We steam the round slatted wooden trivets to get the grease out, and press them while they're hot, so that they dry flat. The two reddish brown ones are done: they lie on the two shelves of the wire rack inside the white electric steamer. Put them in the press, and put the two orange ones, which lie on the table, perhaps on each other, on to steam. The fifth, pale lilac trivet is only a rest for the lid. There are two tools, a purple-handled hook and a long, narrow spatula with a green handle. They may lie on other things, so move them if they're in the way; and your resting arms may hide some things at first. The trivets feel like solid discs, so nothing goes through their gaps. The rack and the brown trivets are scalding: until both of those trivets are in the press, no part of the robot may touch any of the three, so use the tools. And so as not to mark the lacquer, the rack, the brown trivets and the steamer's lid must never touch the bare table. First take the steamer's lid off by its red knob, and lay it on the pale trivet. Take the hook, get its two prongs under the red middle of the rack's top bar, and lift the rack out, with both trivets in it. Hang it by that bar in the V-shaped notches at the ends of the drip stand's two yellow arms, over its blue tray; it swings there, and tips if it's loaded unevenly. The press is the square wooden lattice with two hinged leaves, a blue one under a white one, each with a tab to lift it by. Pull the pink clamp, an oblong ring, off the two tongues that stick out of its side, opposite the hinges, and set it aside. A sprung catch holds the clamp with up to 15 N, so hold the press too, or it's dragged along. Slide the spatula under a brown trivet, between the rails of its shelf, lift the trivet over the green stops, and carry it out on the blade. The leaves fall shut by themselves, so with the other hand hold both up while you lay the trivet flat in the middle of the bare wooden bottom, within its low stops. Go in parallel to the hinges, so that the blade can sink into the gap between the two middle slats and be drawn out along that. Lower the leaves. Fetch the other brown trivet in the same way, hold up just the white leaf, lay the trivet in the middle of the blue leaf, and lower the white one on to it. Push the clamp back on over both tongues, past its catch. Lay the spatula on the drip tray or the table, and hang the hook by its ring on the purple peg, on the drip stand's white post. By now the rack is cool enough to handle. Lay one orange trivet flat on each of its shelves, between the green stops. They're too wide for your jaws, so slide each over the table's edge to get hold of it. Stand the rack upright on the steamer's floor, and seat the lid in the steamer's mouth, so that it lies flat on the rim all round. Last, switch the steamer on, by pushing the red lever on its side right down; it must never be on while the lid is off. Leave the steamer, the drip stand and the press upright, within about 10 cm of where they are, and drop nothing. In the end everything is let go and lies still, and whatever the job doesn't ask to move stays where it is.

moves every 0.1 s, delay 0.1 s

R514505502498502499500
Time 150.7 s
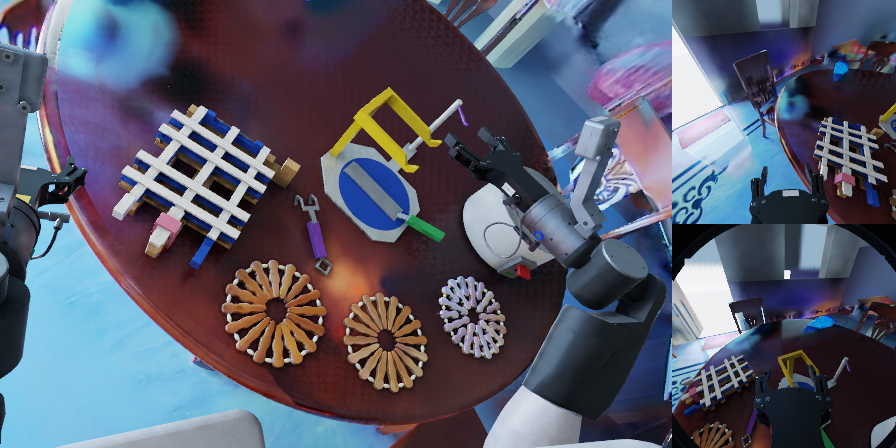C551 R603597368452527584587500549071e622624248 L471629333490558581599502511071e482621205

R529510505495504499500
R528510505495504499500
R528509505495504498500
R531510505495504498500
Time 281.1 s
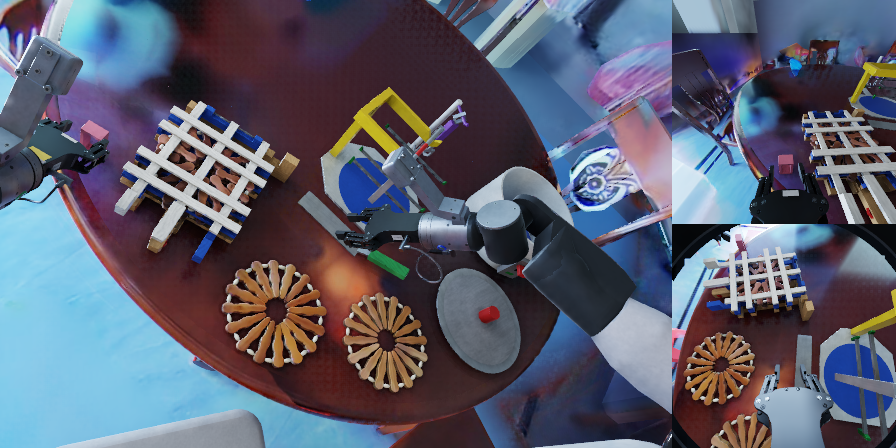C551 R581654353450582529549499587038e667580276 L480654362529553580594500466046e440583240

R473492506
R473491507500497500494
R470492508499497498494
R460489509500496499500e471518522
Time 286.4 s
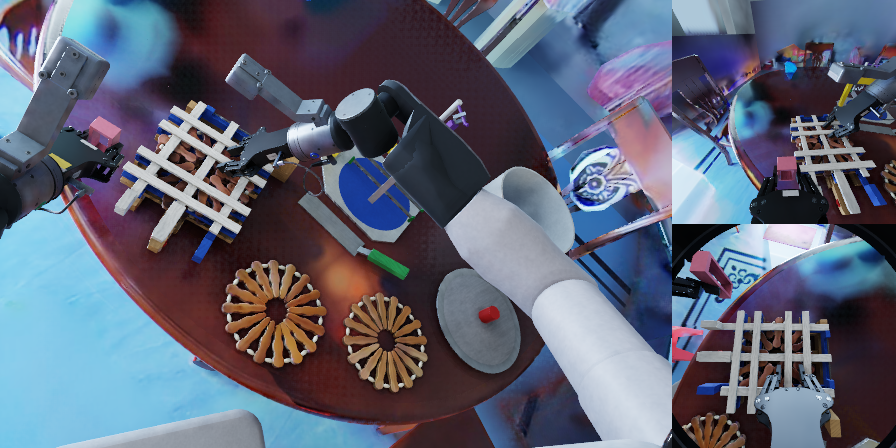C551 R530658371452586516532500595026e621589307 L487644354529553579594500465031e436579234

R500501499499500500481 L521499468
R501500500500500500487 L521499468500499500490
R501500500500500500487 L521500468
R501501500500500500487 L523500467
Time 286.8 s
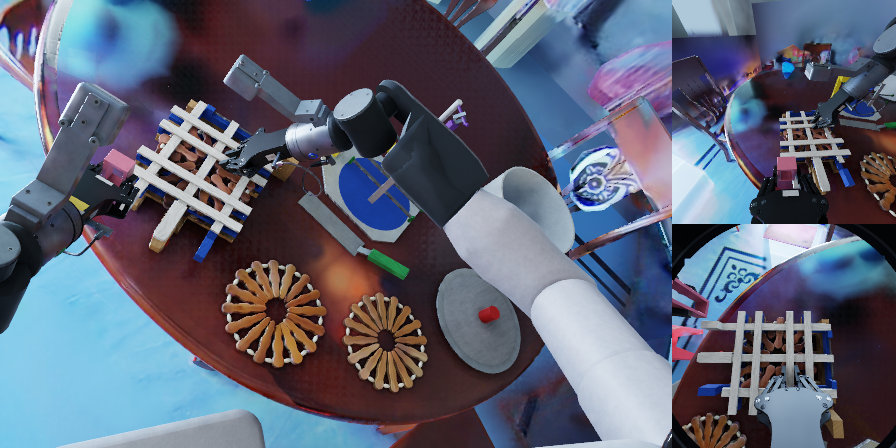C551 R529658371452586516531500595014e620589307 L495644342528553580594500467031e435578227

L522502467
L522504468
L517505475
L513514483
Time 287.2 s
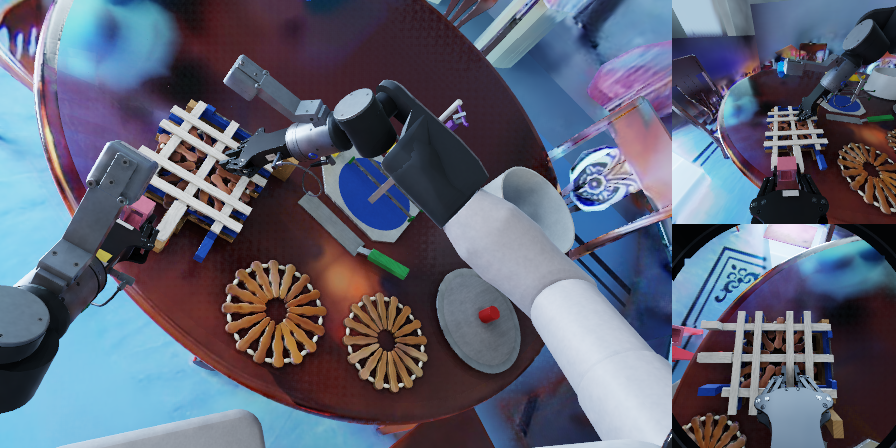C551 R529658371452586516531500595014e620589307 L503645330528553580594500467031e434579223

L511523488e507517498
L511529492e509520500
L507527496
L504521499
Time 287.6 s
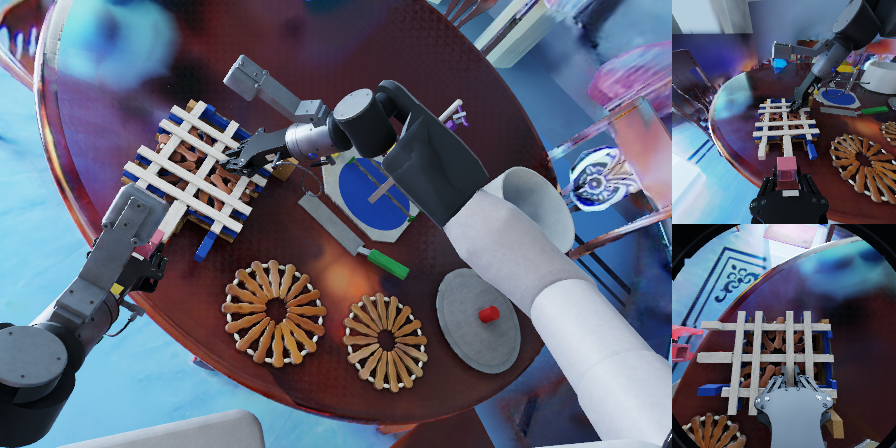C551 R529658371452586516531500595014e620589307 L507653326529553580594500466031e436584223

L503518499
L502514499
L501509499
L501507500
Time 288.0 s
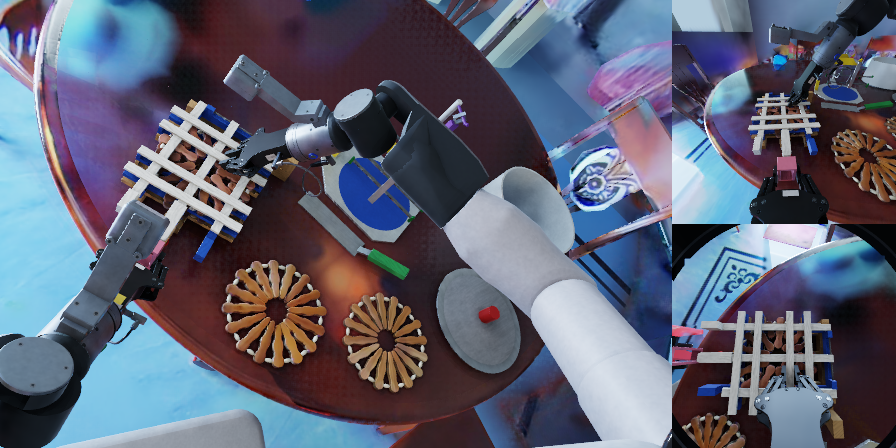C551 R529658371452586516531500595014e620589307 L508659326529553580594500466031e438587224

L500507500
L500508500
L500508500
L500507500
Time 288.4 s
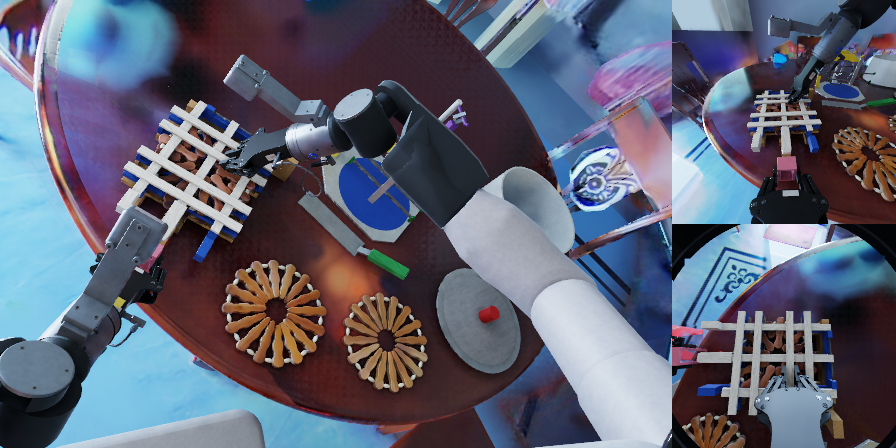C551 R529658371452586516531500595014e620589307 L509662326528553580594500467031e439589224

L500506500
L500504500
hold
hold
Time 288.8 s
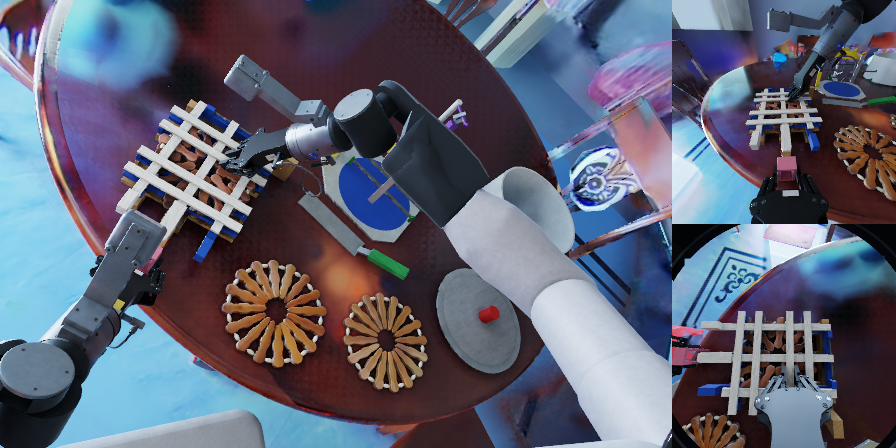C551 R529658371452586516531500595014e620589307 L509664326528553580594500467031e440590225

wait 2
L503500504500499500490
L505501509
L505500512
L503499514
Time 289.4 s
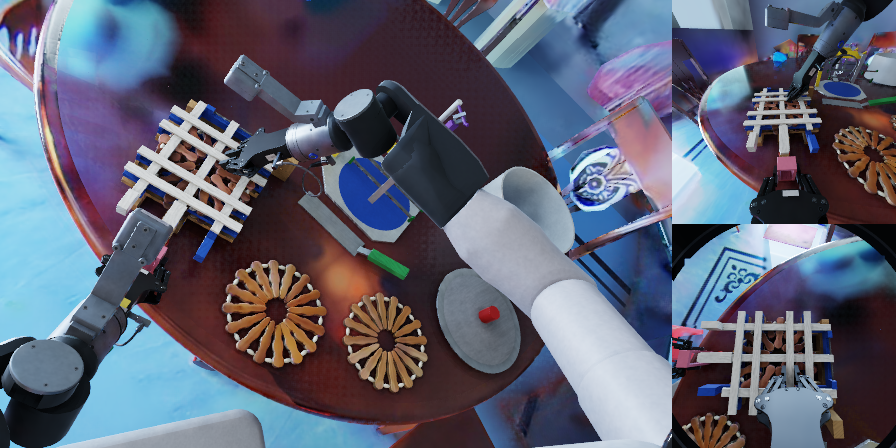C551 R529658371452586516531500595014e620589307 L510665327528553580594500467031e441591226

L503498514
L503499514
L504499515
L504498516
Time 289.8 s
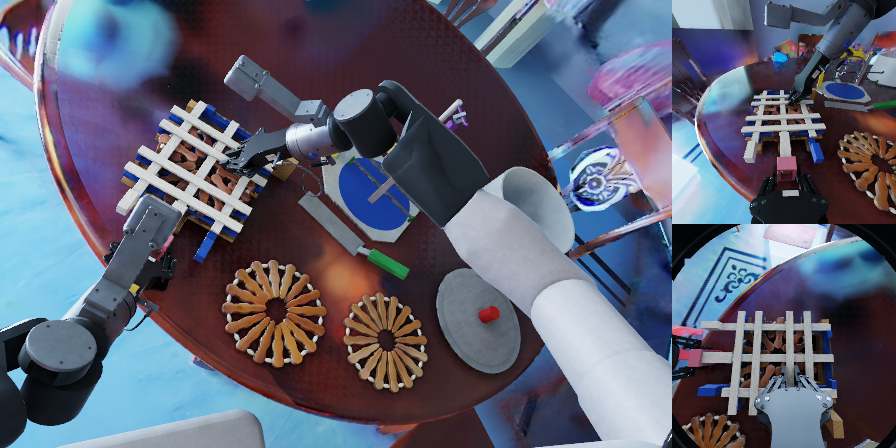C551 R530658371452586516531499595014e620589307 L512665332528553580594500467031e443593230

R499500499 L503498511
R497500496 L502498511
R496500495 L502498512
R495500494 L502498512
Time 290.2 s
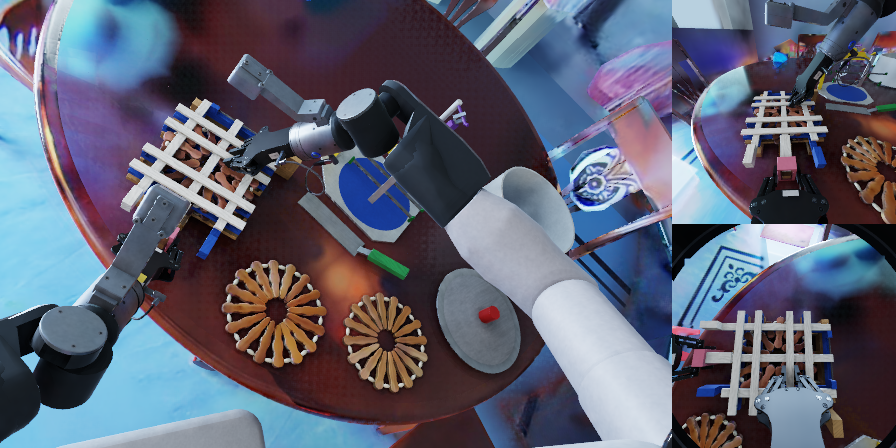C551 R531658372453586518532498595014e621589307 L513665336528553580594500467031e444595232

R495500494 L501498508
R495500495 L501498507
R495500495 L501499508
R495500494 L501499510
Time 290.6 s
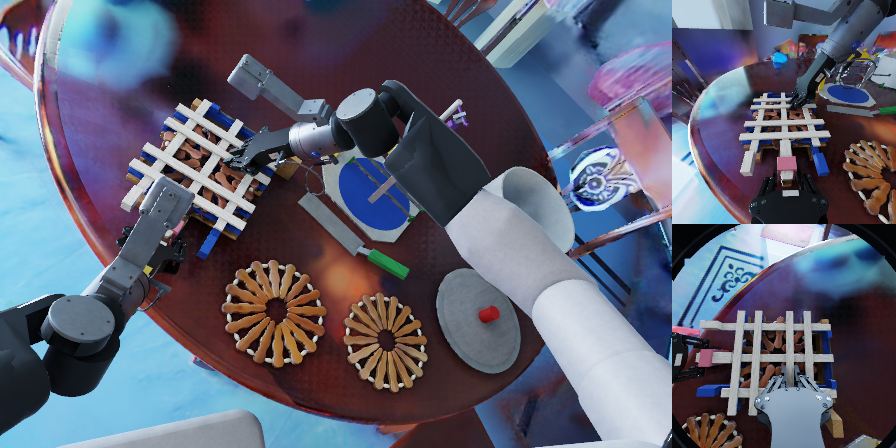C551 R531658372453587518533498595014e621589307 L514665339528553580594500467031e445595234

R495500494 L501499510
R495500495 L500499506
R495500496 L499499502
R495500495 L499499501
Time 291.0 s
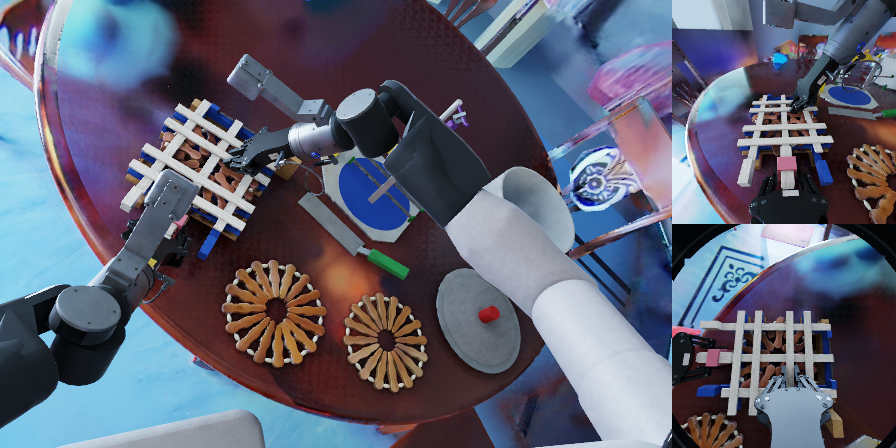C551 R531658372453587517532499595014e621589307 L515665341528553580594500467031e447596236

R495500495 L499499501
R495500496 L499499501
R495500496 L499499501
R495500495
R495500495
R495500496
R495500496
R495500495
R495500495 L500499504
R495500496 L501499507
R495500496 L501500505
R495500495 L500499503
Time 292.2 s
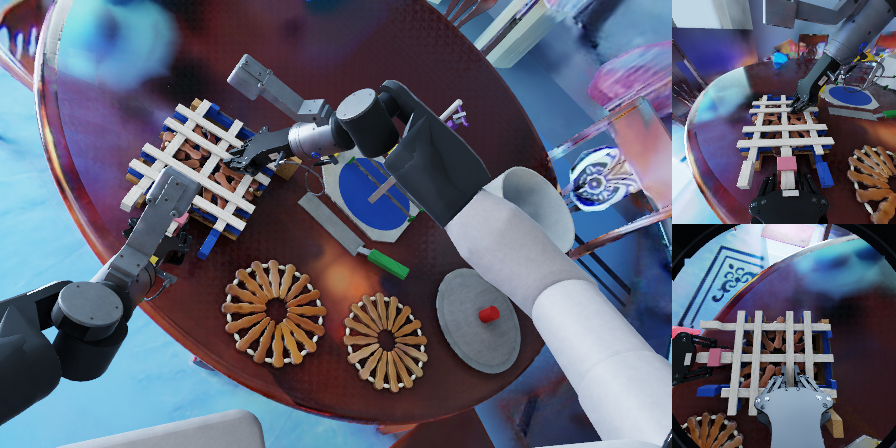C551 R531658372453587518533498595014e621589307 L515665342528553580594500467031e447596236

R495500494 L500499503
R495500495 L500499503
R495500494 L500499502
R495500494 L500499502
R494500494 L500499502
R494500494 L500499502
R495500494 L500499502
R495500494 L500499502
R494500494 L500499502
R494500494499499501517 L500499502500499500516
R495500494499499501517 L500499502500499500516
R495500494499499501514 L500499502501500500513
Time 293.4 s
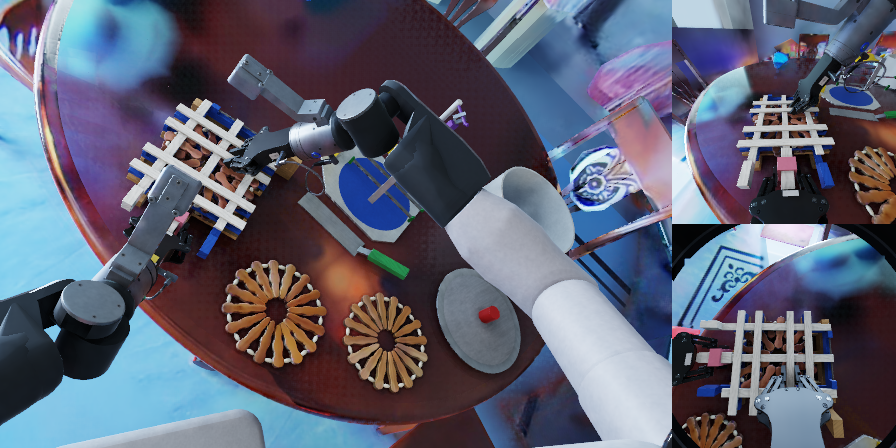C551 R531658372453587517532499595021e621589307 L515665343527553580595500468038e447596237

R496499498
R497499498 L501502499
R497499498 L501502498
R497499499 L502502498
R502491496 L498492487
R508482494 L494482477
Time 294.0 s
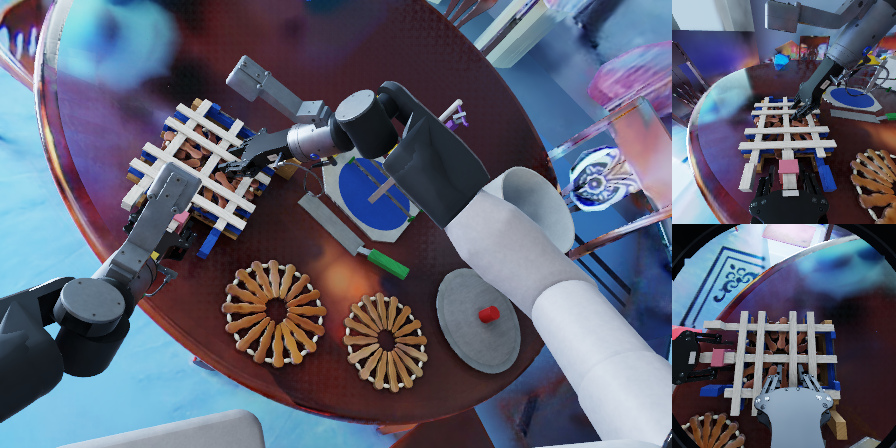C551 R531658371453587517532499595029e622589307 L515664343527552581595500468045e446596236

R517482490499501500500 L497481468500499497500
R522487485499503499500 L502484465500498493500
R518493488500503499500 L505491472499499494500
R519496485499503499490 L507496476500499493500
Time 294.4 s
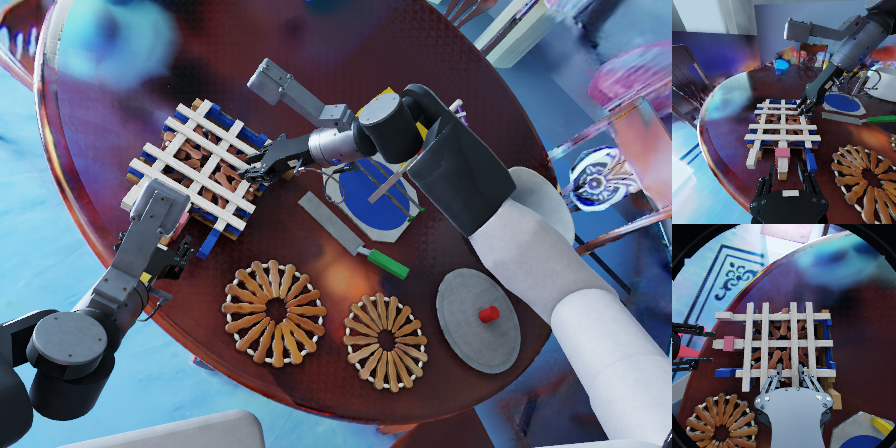C551 R538653366455588517535500594030e630589304 L514656332529551581595495470045e441592228

R525496481499504498490 L511498475501498490500
R529497479499505498493 L512501470500498489500
R518498485499503499500 L509502478499499493500
R519498485499503499493 L509502479499499493500e501503485
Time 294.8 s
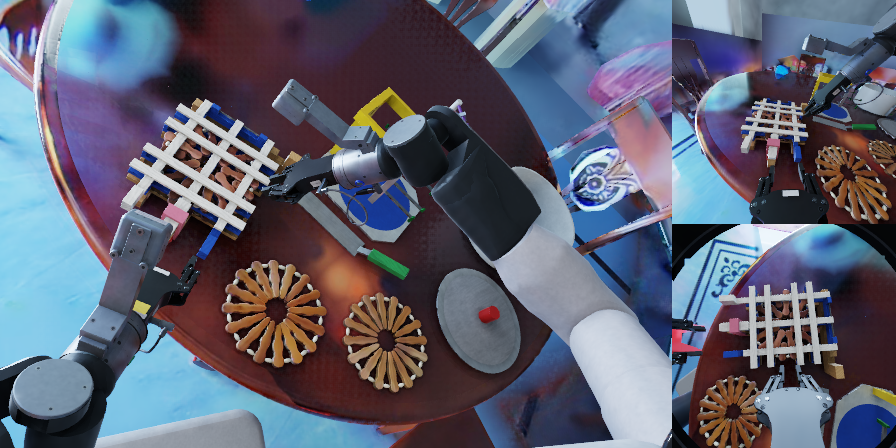C551 R548652359459589518540500592021e639590299 L517655323532546583595484472045e440591222

R524496482499504498493e523495488 L511499476501498490500e502504482
R529497480498504498495e527493485 L513500471501497489500
R520497487 L509502479500498493500
R519497486500503499494 L510502478499499492500
